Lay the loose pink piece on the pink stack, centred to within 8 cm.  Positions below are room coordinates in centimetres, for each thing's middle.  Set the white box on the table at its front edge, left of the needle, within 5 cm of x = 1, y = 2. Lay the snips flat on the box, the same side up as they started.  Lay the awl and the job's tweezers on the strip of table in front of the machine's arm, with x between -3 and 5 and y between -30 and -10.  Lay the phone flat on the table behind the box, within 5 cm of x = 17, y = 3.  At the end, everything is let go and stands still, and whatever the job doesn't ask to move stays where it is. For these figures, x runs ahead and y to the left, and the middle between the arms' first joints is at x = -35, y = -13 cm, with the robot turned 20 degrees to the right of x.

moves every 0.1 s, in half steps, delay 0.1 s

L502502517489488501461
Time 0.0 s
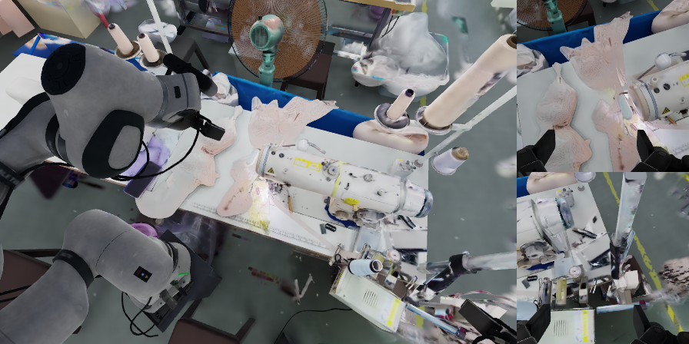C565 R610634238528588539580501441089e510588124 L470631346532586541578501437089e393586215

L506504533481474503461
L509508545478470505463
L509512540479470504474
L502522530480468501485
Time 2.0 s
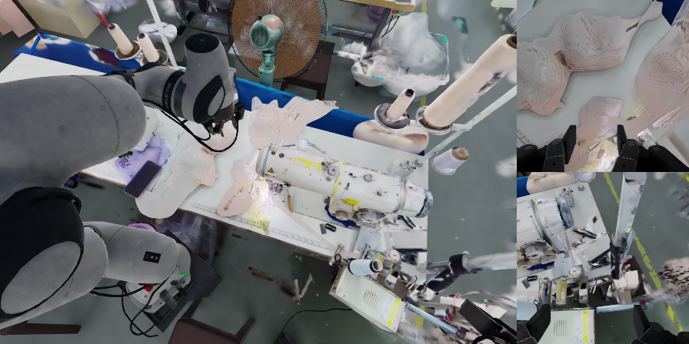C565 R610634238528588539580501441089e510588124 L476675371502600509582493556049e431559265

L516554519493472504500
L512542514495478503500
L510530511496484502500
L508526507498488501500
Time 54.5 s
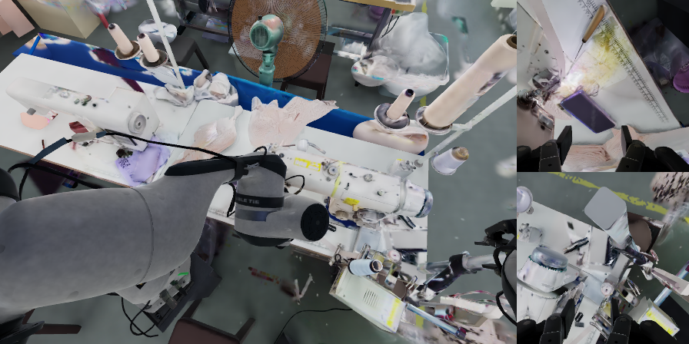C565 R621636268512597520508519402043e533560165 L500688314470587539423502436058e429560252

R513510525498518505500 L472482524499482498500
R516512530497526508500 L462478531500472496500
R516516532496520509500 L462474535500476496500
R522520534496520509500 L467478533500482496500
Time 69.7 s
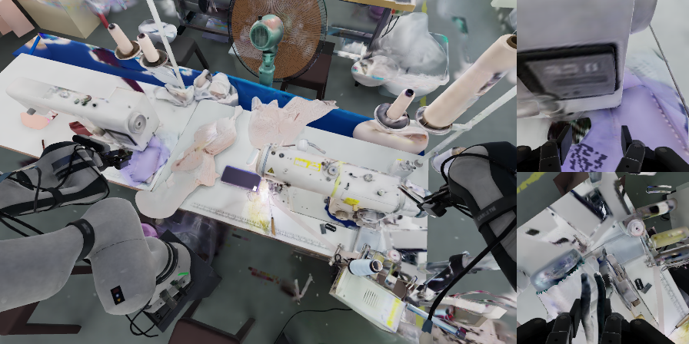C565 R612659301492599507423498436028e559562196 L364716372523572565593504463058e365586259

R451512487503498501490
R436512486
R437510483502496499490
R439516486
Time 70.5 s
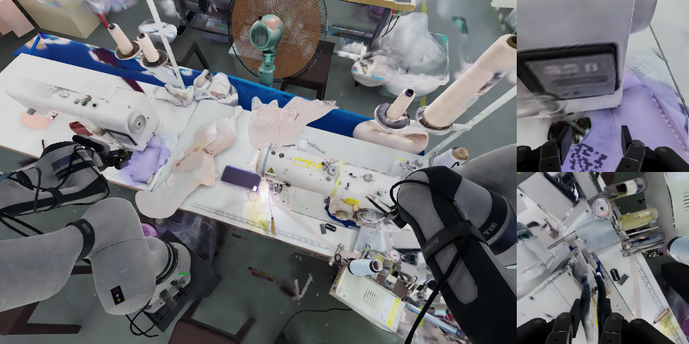C565 R591663296491599507425498434028e550560187 L364716371523572565593504463058e365586259

R461518498
R465518498
R454526499500498500490
R436536499
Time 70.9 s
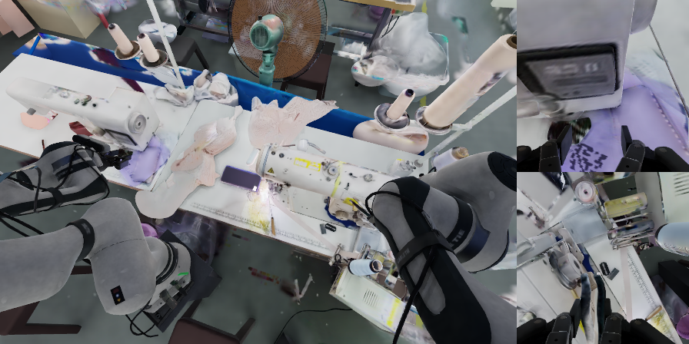C565 R579669295490599507427498432028e547559185 L364716371523572565593504463058e365586259

R442536501500498500490
R448534500
R446538501501498502490
R445544503
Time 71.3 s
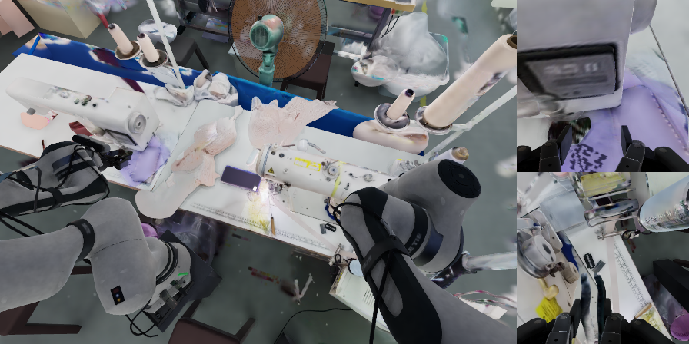C565 R567676295490599506428497430028e546559186 L364716371523572565593504463058e365586259

R448546504501498502490
R446546505500496500490
R466530504
R470532502
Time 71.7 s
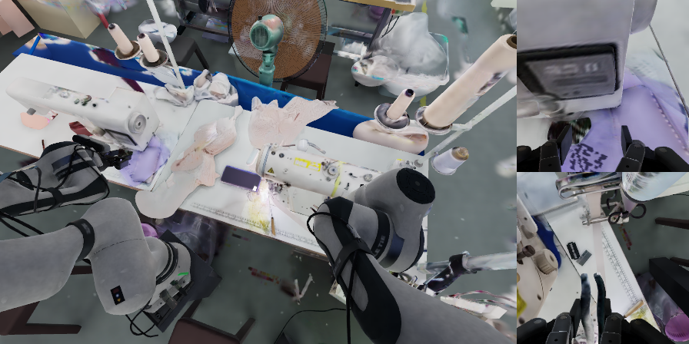C565 R555685295489599506430496429028e546560189 L364716371523572565593504463058e365586259

R467542501501498502490
R459548503
R463550506
R466550504502498499490
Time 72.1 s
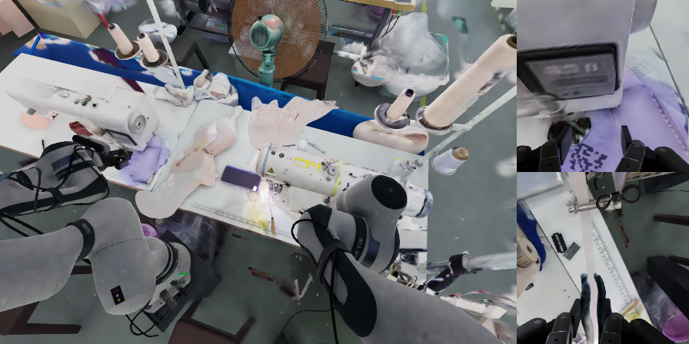C565 R548693296488599506431496428028e547561194 L364716371523572565593504463058e365586259

R462558504
R468562503503498501490
R472562503
R472564503
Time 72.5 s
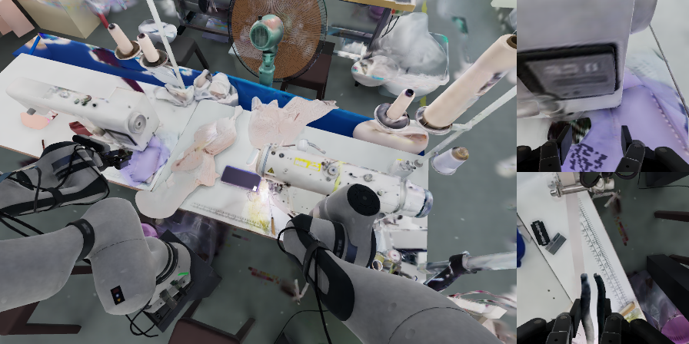C565 R541705296487599506432496427028e548563202 L364716371523572565593504463058e365586259

R479542504
R488542504
R492546502500498500490
R488558502
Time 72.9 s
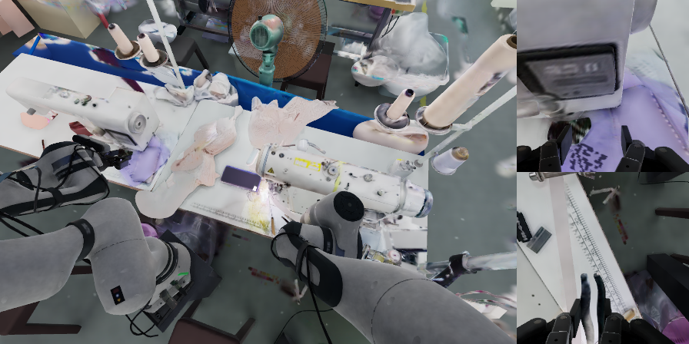C565 R537715296487599506432496427028e550567210 L364716371523572565593504463058e365586259

R492538506
R498522505
R498522501
R498528501
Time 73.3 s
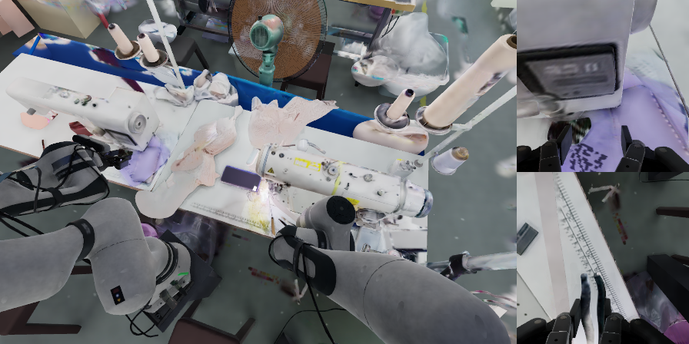C565 R535723296487599506433495426028e552570217 L364716371523572565593504463058e365586259

R499524503
R500512504
R501512502
R501516502
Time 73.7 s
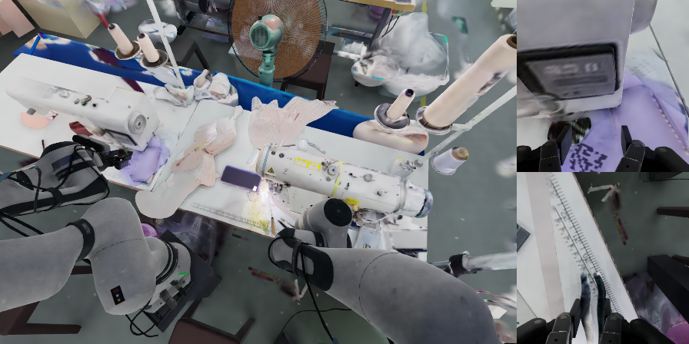C565 R535727296487599506433495426028e552572220 L364716371523572565593504463058e365586259

R501518502
R500516504
R501510502
R501506502
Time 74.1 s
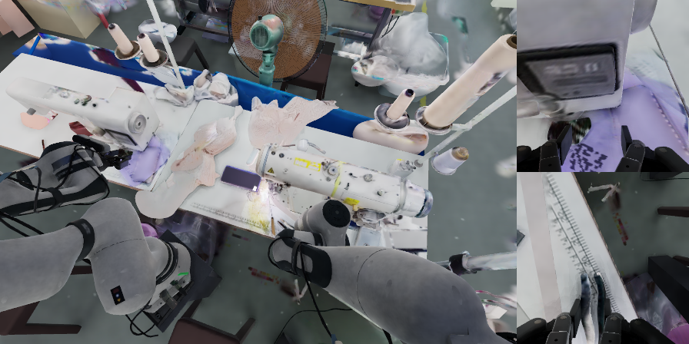C565 R535730296487599506433495426028e553574222 L364716371523572565593504463058e365586259

hold
hold
hold
R501502502502500499518
R501502502500500500518
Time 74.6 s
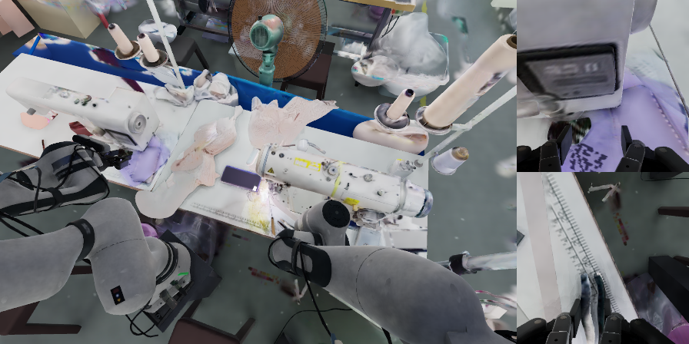C565 R535730296487599506433496426028e553574222 L364716371523572565593504463058e365586259

R500502500500500500518
R500500500500500500511
hold
hold
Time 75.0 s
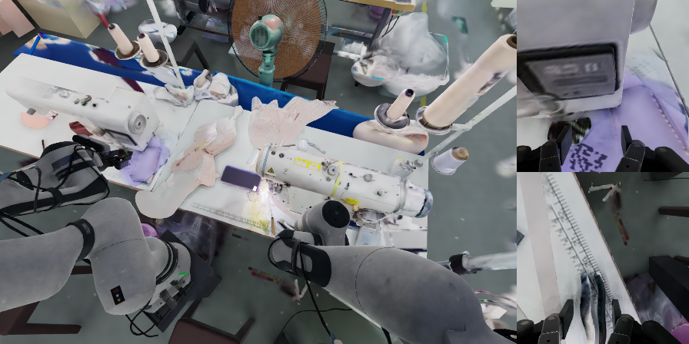C565 R535730296487599507433496426046e553574222 L364716371523572565593504463058e365586259

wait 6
R500474500500498500500
R500446500501496497500
R505430497498486488500
R508434494496476479500
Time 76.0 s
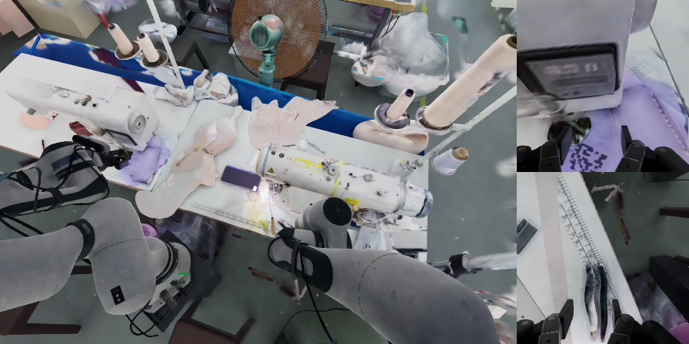C565 R535723297489599507435498424046e551571218 L364716371523572565593504463058e365586259

R512458496493474474500
R515470499493476474500
R518482500494476476500
R515484499494474476500
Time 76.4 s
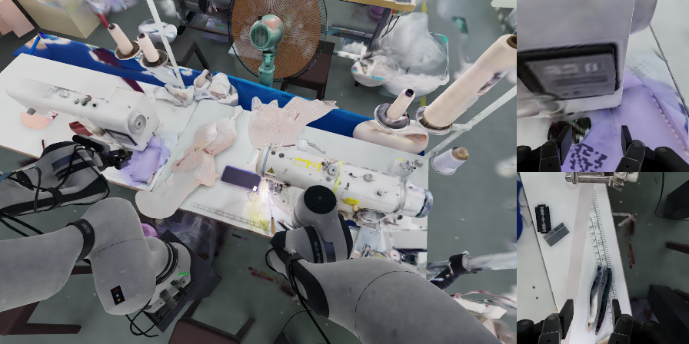C565 R537714296505600503452505413046e546567211 L364716371523572565593504463058e365586259

R517488498494474476500
R516490501493476474500
R518492500493476474500
R518494500493476474500
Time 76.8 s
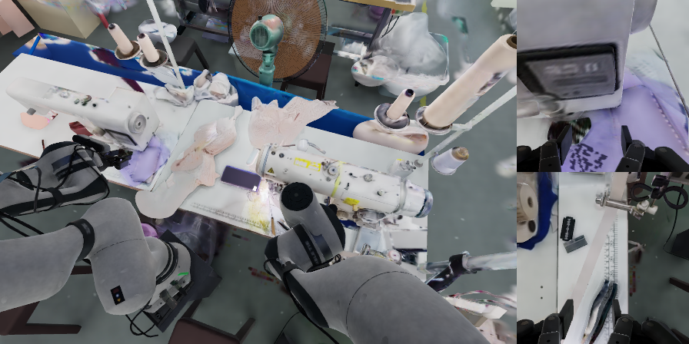C565 R540711296523597501471508404046e544567210 L364716371523572565593504463058e365586259

R518496500494476476500
R518498500493476477500
R518498500492476475500
R518498500492476475500
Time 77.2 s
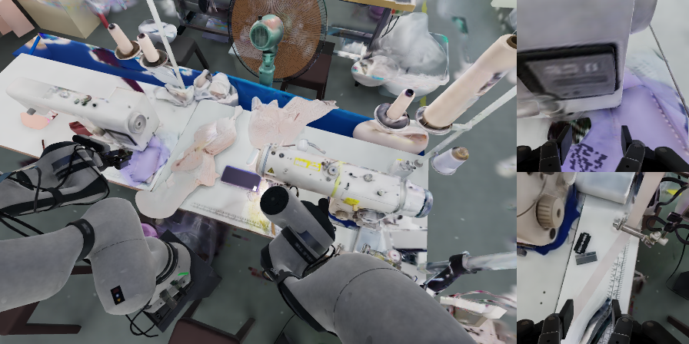C565 R543710295540592502491506401046e542567211 L364716371523572565593504463058e365586259

R518498500492476475500
R521498498492476475500
R522498500491476473500
R521498501491476473500
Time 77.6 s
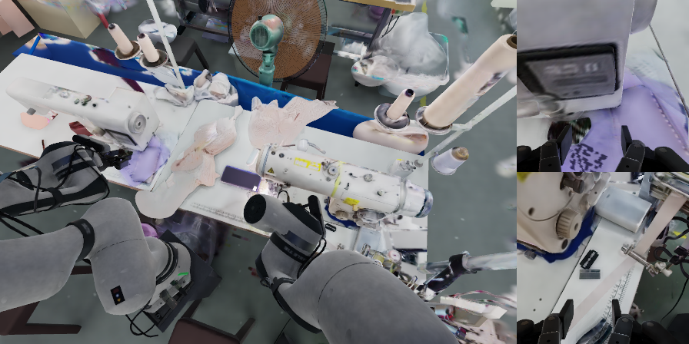C565 R547710295556583505511499401046e540568213 L364716371523572565593504463058e365586259

R521500501490478476500
R524502499490478476500
R527502500489478474500
R527504500488478472500
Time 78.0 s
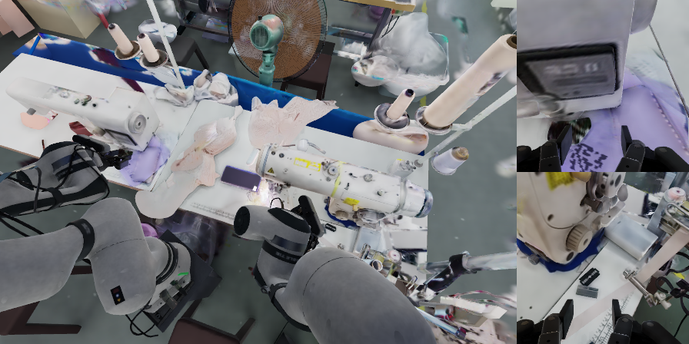C565 R552709295569572510527488404046e537570216 L364716371523572565593504463058e365586259

R527506500486480473500
R530508502487480475500
R537514506484480474500
R537516506484484477500
